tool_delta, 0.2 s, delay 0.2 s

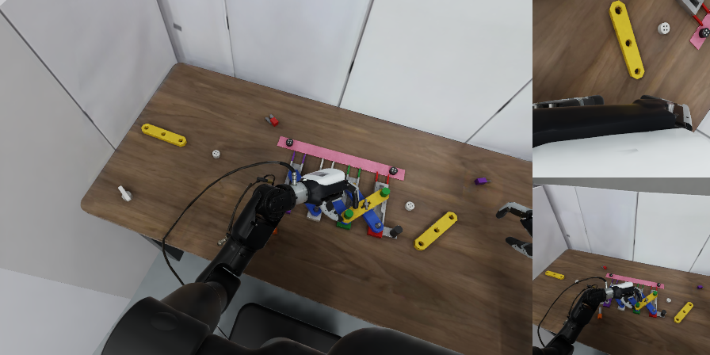R 536 672 206, -25 94 24, -26 -31 91, 43, tips -48 127 170, -44 186 167, -39 122 101, -55 121 97, -76 122 92. L 206 749 273, 55 63 -55, 76 -11 64, 39, tips 30 128 177, 28 183 175, 27 120 107, 46 120 106, 67 124 106. Camera 807, 0 90 44, 100 0 0

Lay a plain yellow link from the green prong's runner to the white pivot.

R513514513513498490501t500500500 L494500495500500500509t500500500i500500500
